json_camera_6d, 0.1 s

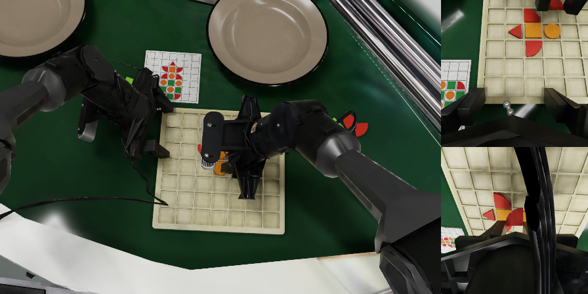R 16 15 870, -37 22 90, -5 96 -26, 24. L -99 -30 912, 46 35 82, -4 93 -37, 76. Camera 865, 5 -36 -93
{"right": {"position": [0.016, 0.015, 0.870], "rotation": [0.929, 0.138, 0.344, -0.048, 0.965, -0.258], "gripper": 0.024}, "left": {"position": [-0.099, -0.030, 0.912], "rotation": [0.889, -0.137, -0.437, -0.038, 0.928, -0.370], "gripper": 0.076}}

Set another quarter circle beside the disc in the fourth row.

{"right": {"position": [0.013, 0.019, 0.881], "rotation": [0.927, 0.154, 0.342, -0.048, 0.953, -0.300], "gripper": 0.011}, "left": {"position": [-0.103, -0.018, 0.924], "rotation": [0.897, -0.159, -0.413, -0.027, 0.912, -0.409], "gripper": 0.076}}
